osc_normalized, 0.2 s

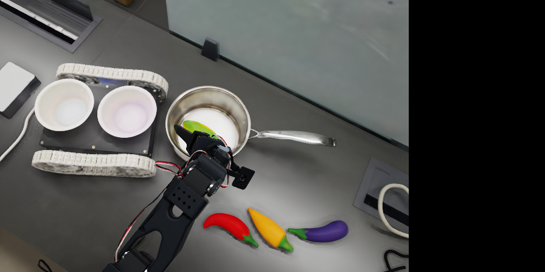R 292 22 105, 52 30 -80, -18 95 24, 74. Camera 99 -63 667, 32 15 -93, 50 -87 3

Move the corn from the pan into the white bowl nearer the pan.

[0.056, -0.006, -0.038, -0.079, -0.027, 0.139, -0.44]
